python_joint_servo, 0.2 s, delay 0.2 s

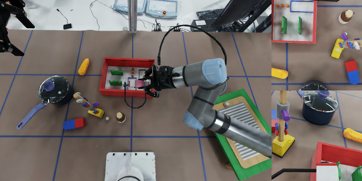R joints 36 -65 104 -39 116 -11, 430 -53 243, 17 71 -69, 97 1 24, 35. L joints -67 -145 -128 -20 -131 58, 437 270 513, 1 0 -100, -100 1 -1, 87. Camera 188 -20 788, 36 -1 -93, 0 -100 1
right.servo_j([0.625, -1.142, 1.816, -0.675, 2.017, -0.189])
right.gripper.move(0.035)
left.servo_j([-1.163, -2.531, -2.234, -0.357, -2.290, 1.011])
left.gripper.move(0.087)

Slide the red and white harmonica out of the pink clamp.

right.servo_j([0.679, -1.072, 1.831, -0.574, 1.930, -0.088])
right.gripper.move(0.000)
